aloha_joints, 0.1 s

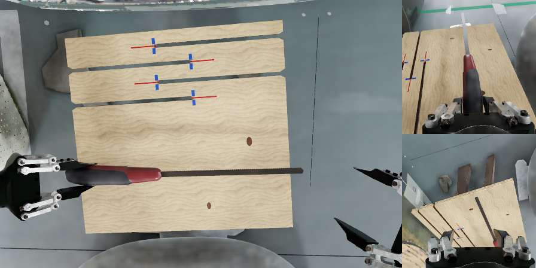R joints -102 2 52 111 -136 16 46, 372 -261 381, 21 58 -79, -94 35 0, 65. L joints -2 -28 69 -94 -36 -3 41, 378 103 265, -1 -73 -68, -100 5 -4, 31. Camera 529 -159 954, -13 13 -98, -4 -99 -12
[-0.027, -0.497, 1.206, -1.635, -0.634, -0.059, 0.711, 0.32, -1.774, 0.029, 0.909, 1.944, -2.372, 0.283, 0.802, 0.67]

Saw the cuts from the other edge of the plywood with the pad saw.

[0.009, -0.515, 1.214, -1.600, -0.649, -0.092, 0.692, 0.00, -1.774, 0.029, 0.909, 1.944, -2.372, 0.283, 0.802, 0.67]
